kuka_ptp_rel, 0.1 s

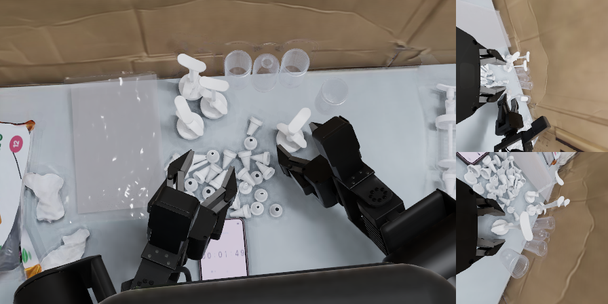R joints 23 -23 21 -114 -9 33 3, 332 -113 47, 65 37 -66, 50 -87 0, 55. L joints 6 46 -61 -127 32 14 43, 284 30 152, 79 -39 -47, -44 -90 0, 52. Camera 162 13 920, 18 -1 -98, -8 -100 0

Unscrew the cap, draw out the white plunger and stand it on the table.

R: PTP_REL {A1 3.05, A2 -1.40, A3 -1.57, A4 -3.92, A5 -0.67, A6 0.78, A7 -0.21}
R: GRIP(56.0)
L: GRIP(52.8)
